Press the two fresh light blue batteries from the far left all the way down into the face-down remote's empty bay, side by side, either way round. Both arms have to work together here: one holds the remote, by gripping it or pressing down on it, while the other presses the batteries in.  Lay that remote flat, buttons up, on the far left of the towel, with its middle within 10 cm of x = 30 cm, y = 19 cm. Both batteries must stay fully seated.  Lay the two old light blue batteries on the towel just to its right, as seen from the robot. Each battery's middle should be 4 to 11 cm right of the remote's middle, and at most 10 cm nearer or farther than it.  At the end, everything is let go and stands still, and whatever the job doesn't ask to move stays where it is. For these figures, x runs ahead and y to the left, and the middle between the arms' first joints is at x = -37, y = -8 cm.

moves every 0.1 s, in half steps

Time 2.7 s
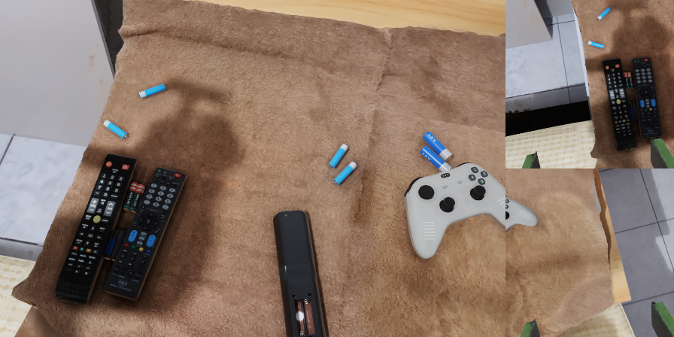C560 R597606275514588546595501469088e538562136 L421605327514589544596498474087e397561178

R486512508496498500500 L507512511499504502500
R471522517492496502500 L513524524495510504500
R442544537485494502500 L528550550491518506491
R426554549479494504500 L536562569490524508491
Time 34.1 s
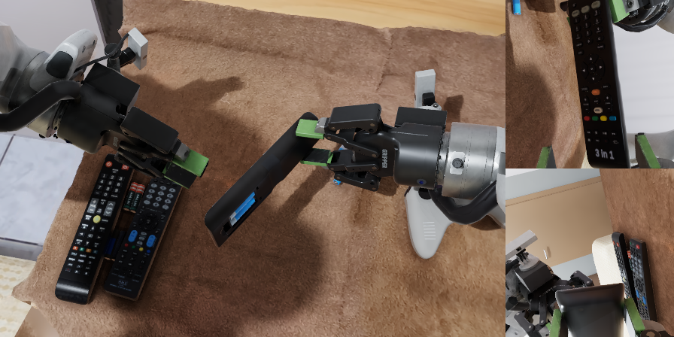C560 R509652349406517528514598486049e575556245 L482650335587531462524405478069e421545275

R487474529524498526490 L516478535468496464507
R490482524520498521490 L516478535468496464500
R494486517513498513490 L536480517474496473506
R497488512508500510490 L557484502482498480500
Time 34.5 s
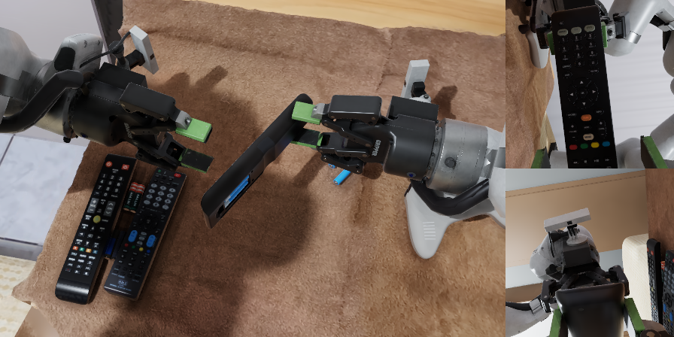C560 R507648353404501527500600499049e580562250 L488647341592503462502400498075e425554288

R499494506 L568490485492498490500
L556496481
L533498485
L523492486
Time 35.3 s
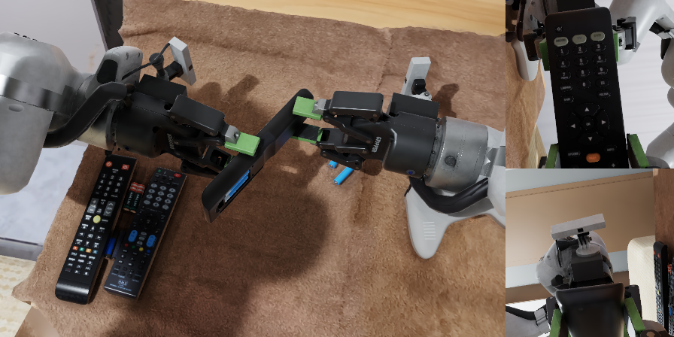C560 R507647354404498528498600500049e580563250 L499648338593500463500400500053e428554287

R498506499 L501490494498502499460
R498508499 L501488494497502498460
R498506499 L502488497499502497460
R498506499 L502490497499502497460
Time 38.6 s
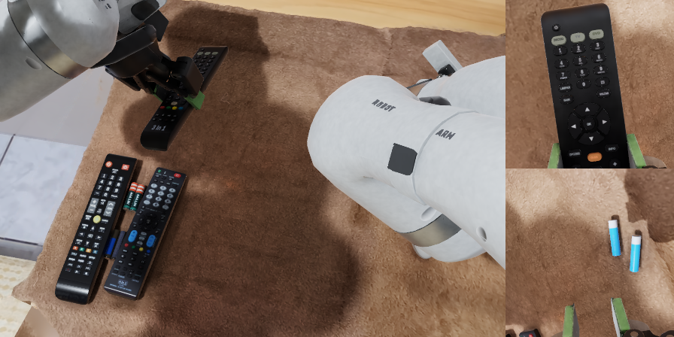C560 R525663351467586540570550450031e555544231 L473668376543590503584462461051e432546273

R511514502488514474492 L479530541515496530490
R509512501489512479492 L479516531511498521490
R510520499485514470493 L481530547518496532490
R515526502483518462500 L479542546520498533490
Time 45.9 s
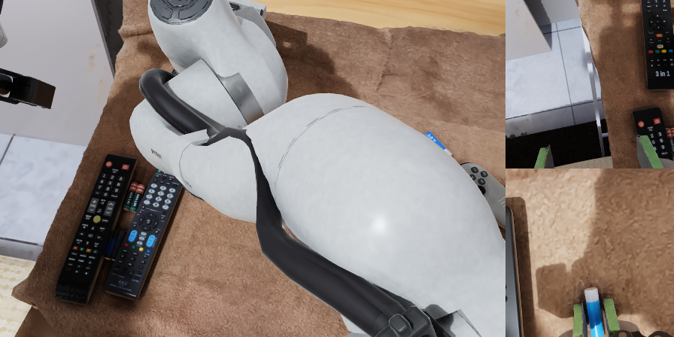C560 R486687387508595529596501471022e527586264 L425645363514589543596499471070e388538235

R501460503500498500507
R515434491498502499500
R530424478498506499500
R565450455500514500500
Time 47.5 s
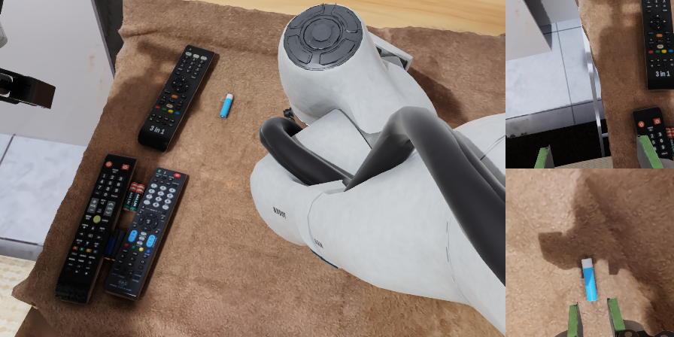C560 R527675358516595525582501443025e540553243 L425645363514589544596499471070e388538235

R500492504
R500492504
R502494504
R502496501
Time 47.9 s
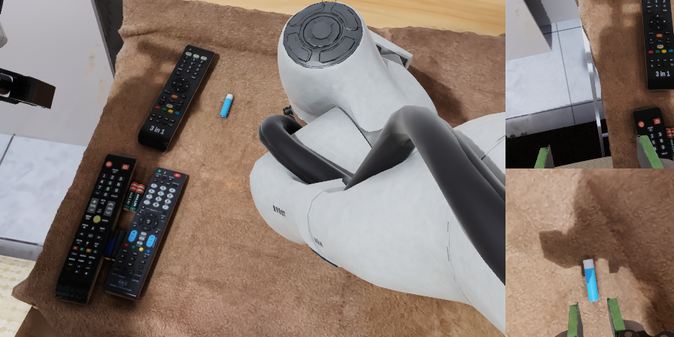C560 R527675358517595525582501443025e540553243 L425645363514589544596499471070e388538235

hold
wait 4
R506520509
R509534515
R511542521
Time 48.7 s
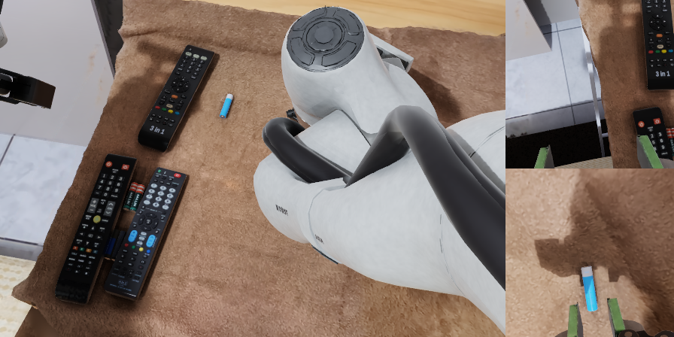C560 R528678359517595525582500443025e540555245 L425645363514589544596499471070e388538235

R504522512
R503512507
R503514507
R505522508
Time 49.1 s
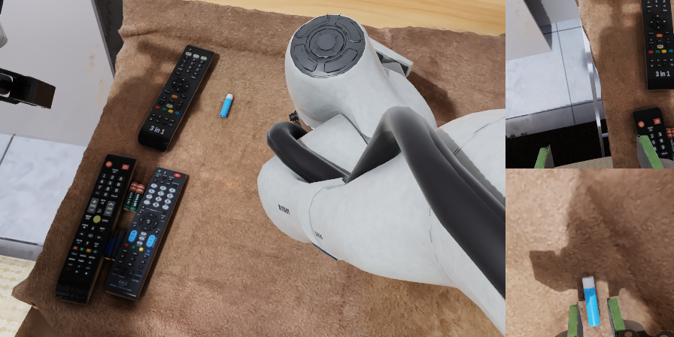C560 R529682361517595525582500443025e539557248 L425645363514589544596499471070e388538235

R504520509
R501510505
R500508504
R500512504
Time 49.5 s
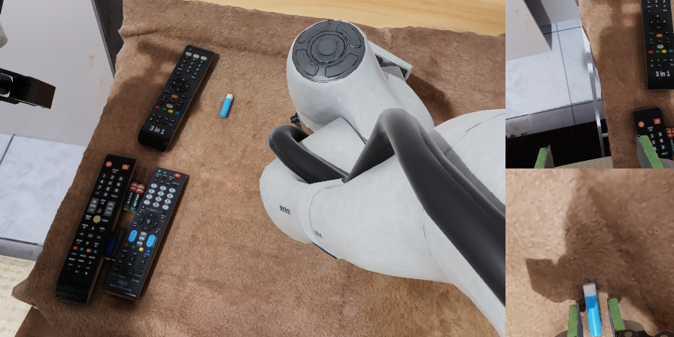C560 R530685362517595525582500443025e539559249 L425645363514589544596499471070e388538235

R501518505
R501512505500502500476
R501506503500502500476
R499500502500500500478
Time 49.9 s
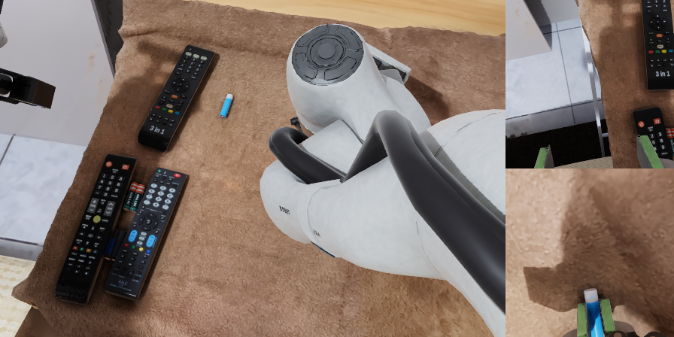C560 R530687363517595525582500442011e539560251 L425645363514589544596499471070e388538235

R500502500500500500488
R500502500502500501491
R500502500502500501491
R500482500500500500491
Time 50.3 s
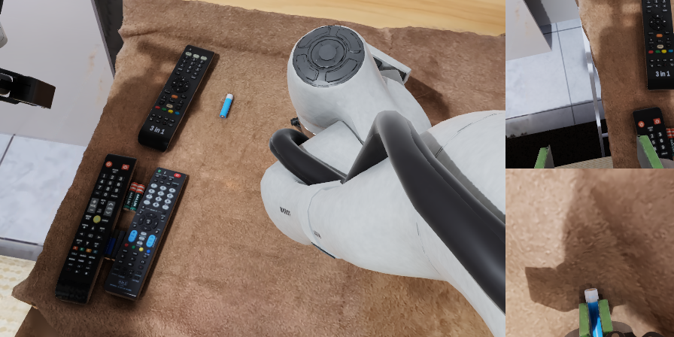C560 R530687363517595525582501443010e539560251 L425645363514589544596499471070e388538235

R498462499
R468440506500492500491
R437438511500486500491
R400470519500482500491
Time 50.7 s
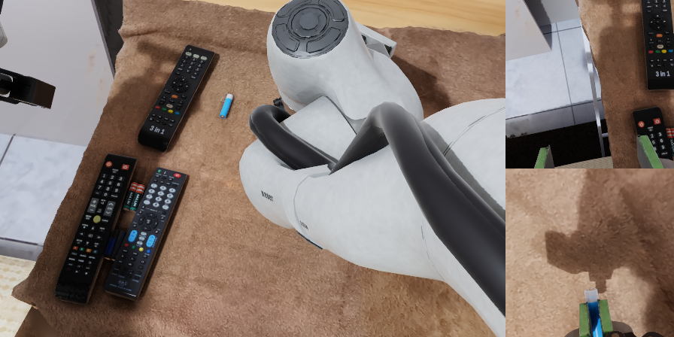C560 R523677364515595526585501447010e539557247 L425645363514589544596499471070e388538235

R381498526500478500491
R373512532500478500491
R379508534500478500491
R388502530498480499491
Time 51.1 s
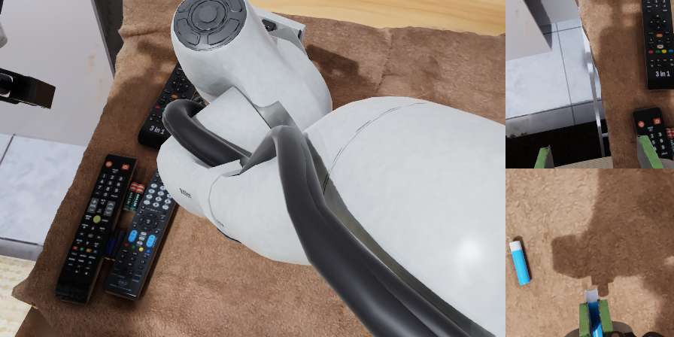C560 R494677370511595529593501464010e530565252 L425645363514589544596499471070e388538235

R395508527499480502491
R434532520500488500491
R468550513500494500491
R497548505
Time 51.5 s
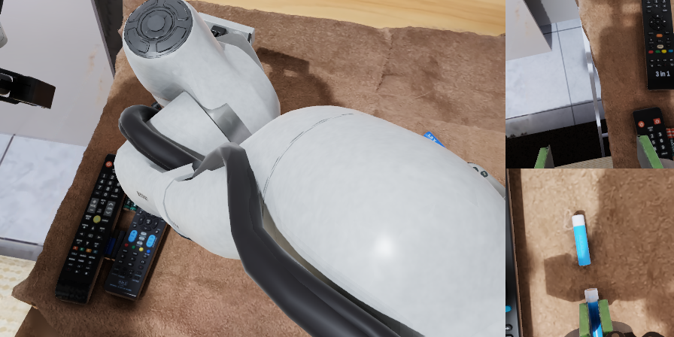C560 R482685372508596528596500471010e526574256 L425645363514589544596499471070e388538235

R496530507
R501508503
hold
hold
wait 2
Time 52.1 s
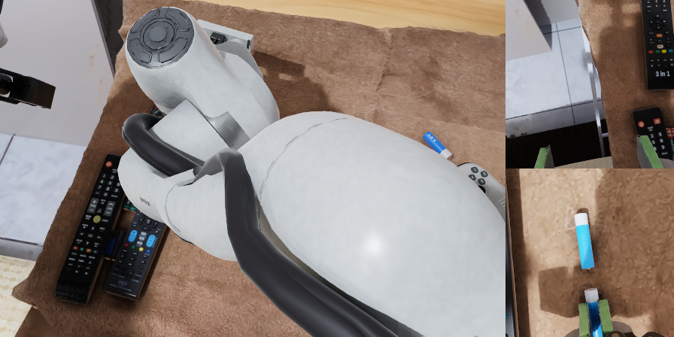C560 R482687373508595529596500472010e525575257 L425645363514589544596499471070e388538235

R501500503500500500516
R501498503500500500516
R502482501500500500515
R502466497500500500507
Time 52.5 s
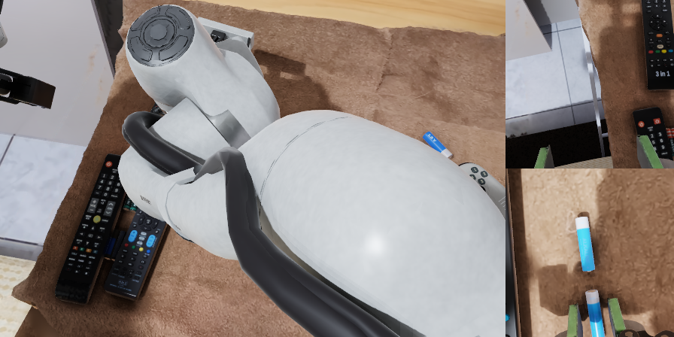C560 R482686373508595529596501471026e525575257 L425645363514589544596499471070e388538235

R506434490
R509414485
R510402483
R509404485
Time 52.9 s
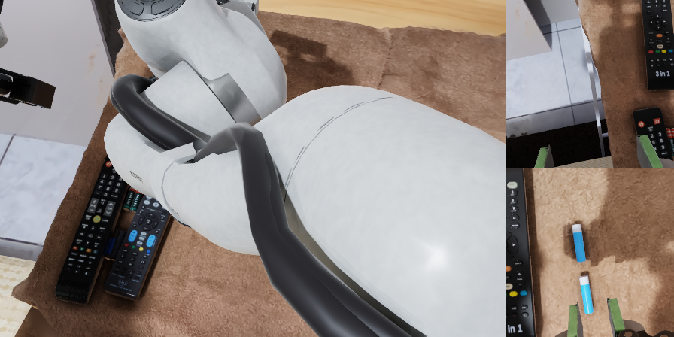C560 R484667372508595530596500471025e528566251 L425645363514589544596499471070e388538235

R506424487
R505438489
R503462490
R502474492
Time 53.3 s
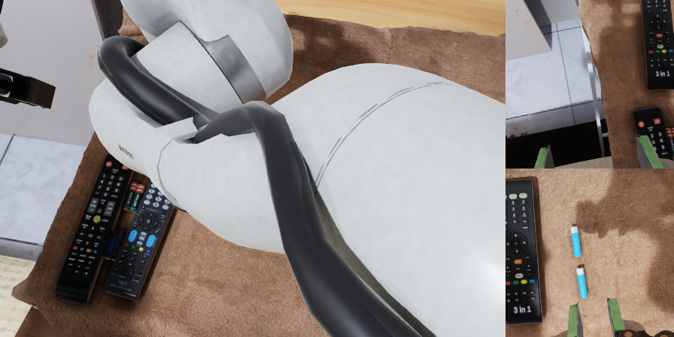C560 R485655370509595529596500471025e530560248 L425645363514589544596499471070e388538235

R501490494
R500498496
hold
hold
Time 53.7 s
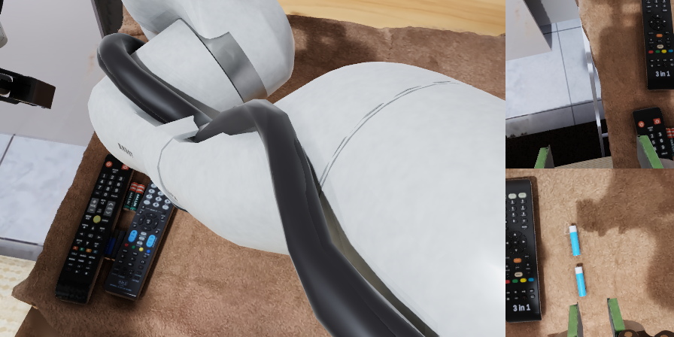C560 R485655370509595529596500471025e531560247 L425645363514589544596499471070e388538235

hold
hold
hold
hold
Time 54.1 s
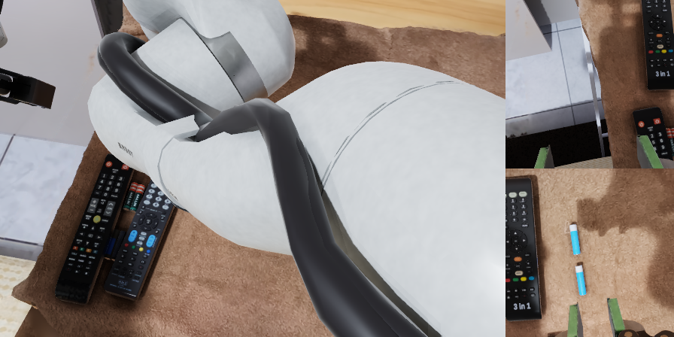C560 R485654370508595529596500471025e531560247 L425645363514589544596499471070e388538235

hold
hold
hold
hold
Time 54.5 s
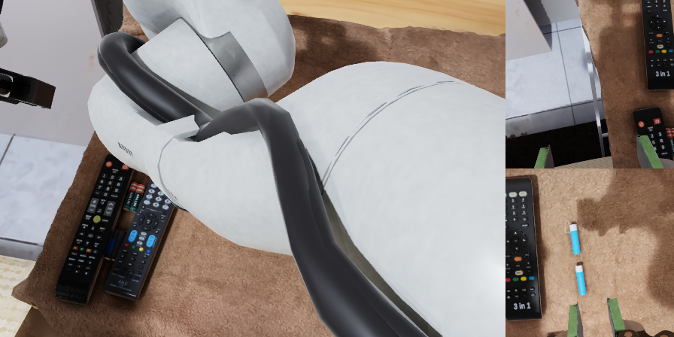C560 R485654369508595529596500471025e531560247 L425645363514589544596499471070e388538235

hold
hold
hold
hold
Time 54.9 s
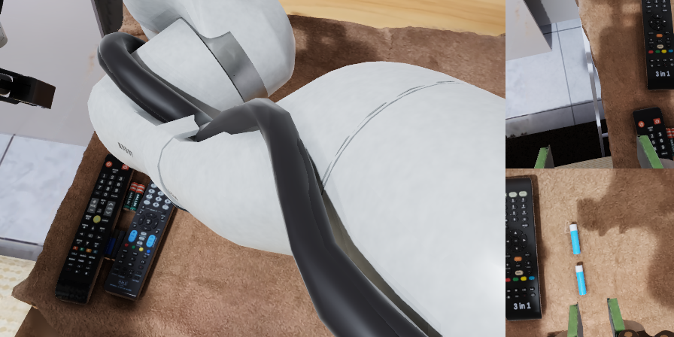C560 R485654369508595529596500471025e531560247 L425645363514589544596499471070e388538235

done
